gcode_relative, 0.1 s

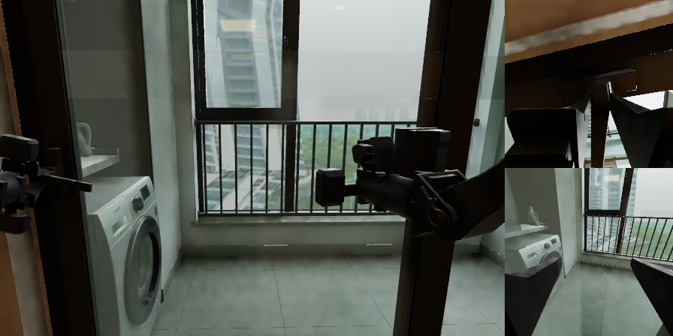R 423 -186 231, 96 26 -3, 26 -96 0, 86. L 482 446 217, 100 -3 -5, 4 -21 98, 17. Camera -139 6 365, 98 -2 -20, -2 -100 0

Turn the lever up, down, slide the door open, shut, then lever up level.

T2 G91 G1 X0.0 Y0.0 Z0.0 A12.2 B0.3 C-0.5 S2.0
